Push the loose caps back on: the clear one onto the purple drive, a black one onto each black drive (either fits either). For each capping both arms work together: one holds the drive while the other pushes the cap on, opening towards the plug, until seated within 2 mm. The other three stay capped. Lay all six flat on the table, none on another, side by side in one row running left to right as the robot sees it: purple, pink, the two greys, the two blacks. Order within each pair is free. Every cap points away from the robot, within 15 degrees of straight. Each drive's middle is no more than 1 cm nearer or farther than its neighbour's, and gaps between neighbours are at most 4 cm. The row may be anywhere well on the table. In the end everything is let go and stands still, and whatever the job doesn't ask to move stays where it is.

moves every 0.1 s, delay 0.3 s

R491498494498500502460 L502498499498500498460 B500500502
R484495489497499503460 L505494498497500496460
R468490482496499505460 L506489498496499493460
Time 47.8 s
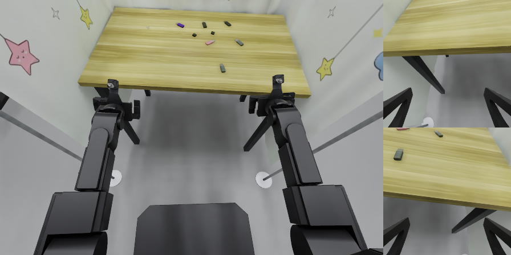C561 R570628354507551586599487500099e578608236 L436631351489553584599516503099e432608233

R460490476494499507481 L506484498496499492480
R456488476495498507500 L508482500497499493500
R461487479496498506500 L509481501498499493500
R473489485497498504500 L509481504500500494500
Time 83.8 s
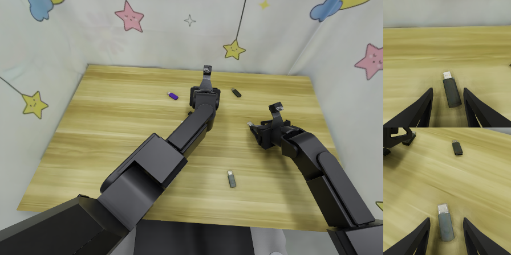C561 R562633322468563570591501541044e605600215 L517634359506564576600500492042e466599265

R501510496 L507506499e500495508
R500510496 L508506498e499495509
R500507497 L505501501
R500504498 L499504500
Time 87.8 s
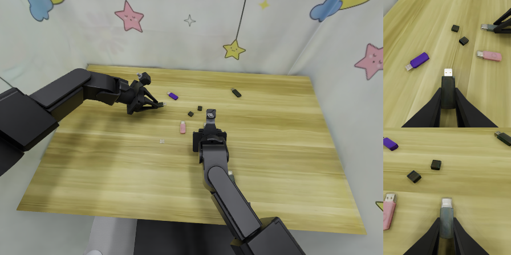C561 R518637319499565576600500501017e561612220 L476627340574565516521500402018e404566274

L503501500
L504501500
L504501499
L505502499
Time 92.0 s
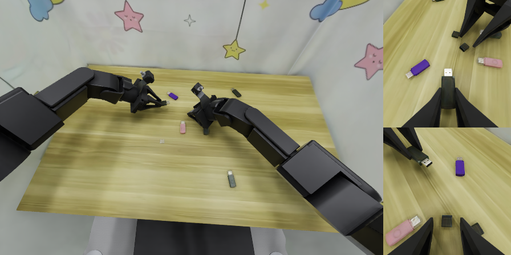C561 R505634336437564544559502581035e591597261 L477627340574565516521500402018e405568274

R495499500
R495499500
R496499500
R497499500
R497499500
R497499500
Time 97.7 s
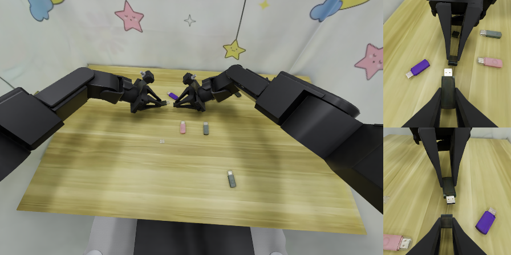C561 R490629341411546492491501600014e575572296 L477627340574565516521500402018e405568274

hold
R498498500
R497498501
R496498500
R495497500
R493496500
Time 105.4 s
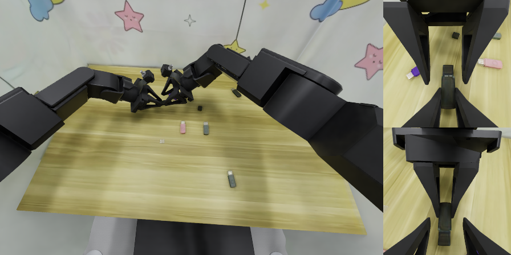C561 R481623342421559483477498597043e565563303 L477627341575564516521500402018e405569273

R546507508499520500500 L519501484499483499490
R550515502497522499500 L529497483500479498490
R551513501497521500500 L537493480501478498490
R550509504498521500500 L544490479502477497490
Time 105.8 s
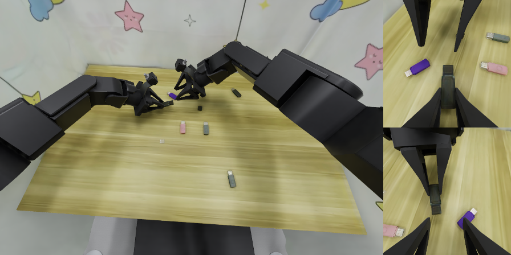C561 R494623349422563496493497600043e576567298 L480629339569566529539500408018e405574267

R549506505499522500500 L551488479503478496490
R550509502498522499500 L549489479501477495490
R550511500498522499500 L545491481501476496490
R550509502498521499500 L543492482501476497490
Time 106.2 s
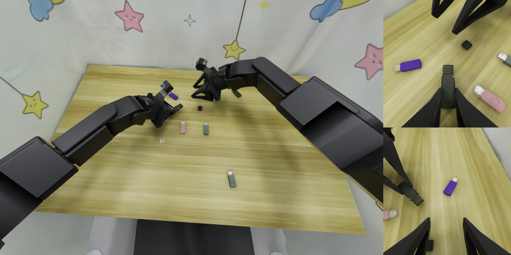C561 R509624353424562520524498597043e591577286 L493630334552567553570502428018e413588255

R549509501498521499500 L544495480499476496490
R551509503498522499500 L544499479499476497490e574527474
R550510500497521499500 L544503479498476498490e577520475
R550511501497521498500 L542510479496476497490
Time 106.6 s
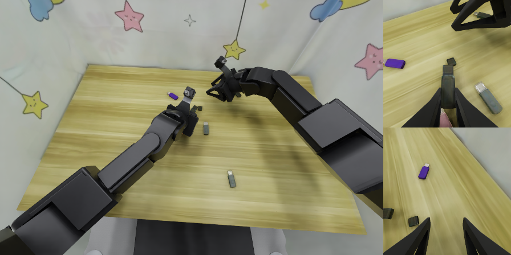C561 R525624358434562542553499585043e599584275 L508628329529564571592503460018e436603246

R546510501497519499500 L533513484497480500490
R541510499497517499500 L526515485496483501490
R533514497497513498500 L514521491497491502490e524497502
R526517494498508498500 L508526494497498501490e505497507
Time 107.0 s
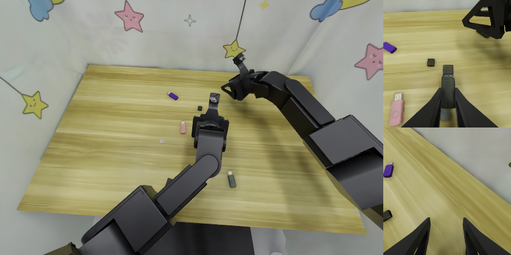C561 R540625362448562559575500566043e603587267 L524625323506562578600499494018e462609240

R519522493497504498500 L495524500499500504490
R516526493497502497500 L490517506500499504490
R515528493497502497500 L492514506500499503490
R515530492496501497500 L493514505e492498514
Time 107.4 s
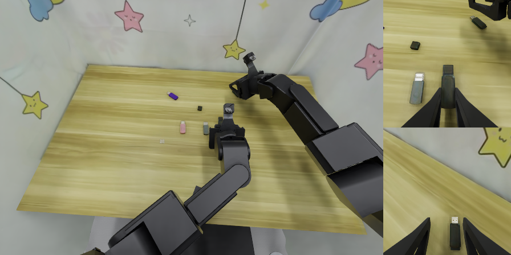C561 R546625364454561565582502557043e603589264 L530632319500564576600498501018e473609238

R512525490495501497500 L493511504e492498513
R511521490495501497500 L493502509502501504490
R509516491497500498500 L492499509502500503490
R509516491497500498500 L493500508
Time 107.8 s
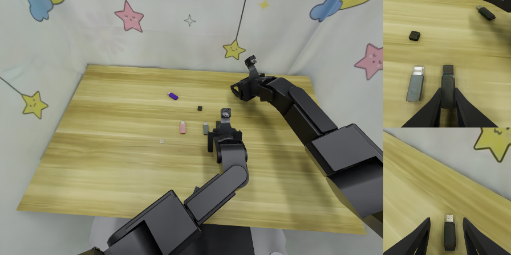C561 R548629364455561566583501556043e603589264 L530637318500566575600498502018e472609239

R509517491496501497500 L493500508
R510517491496501497500 L493500508
R508513493497500498500 L494500507
R506507496 L497501503
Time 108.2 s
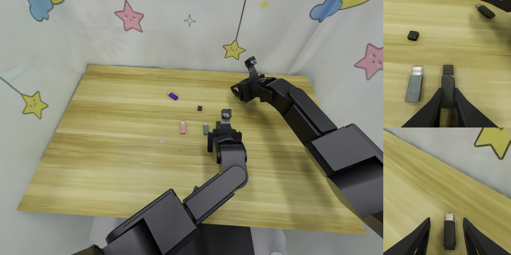C561 R548630364456561565583501556043e603589263 L529637319500565576600498502018e471608240

R504502499 L498501501
R504501499
R504501499
R503501499
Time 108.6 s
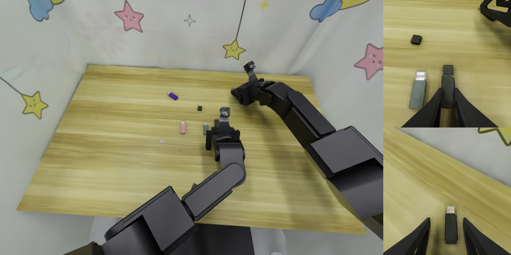C561 R549633363456563564583501556043e603590263 L528637320498565576600500502018e470608241

hold
hold
hold
L500499500500500500514
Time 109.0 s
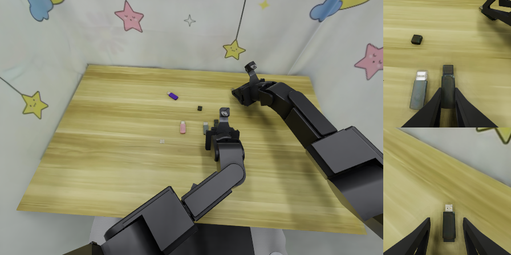C561 R550633362457563564583501555043e604590263 L528637320498565576600500502018e470608241

L500499500500500500514
L500499500500500500512
hold
hold
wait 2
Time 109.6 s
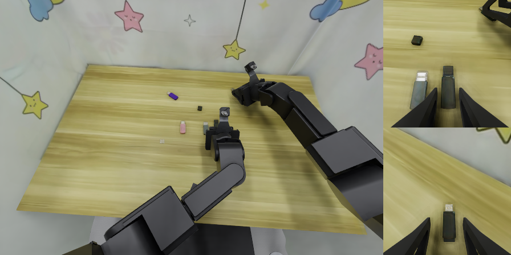C561 R550633362457563564583501556043e604590263 L528637320498564576600500502029e470608242

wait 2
L500491500
L500483500
L500477505
L499475508e491495520
L490482519501504498500e480493526
L484489530502508499500
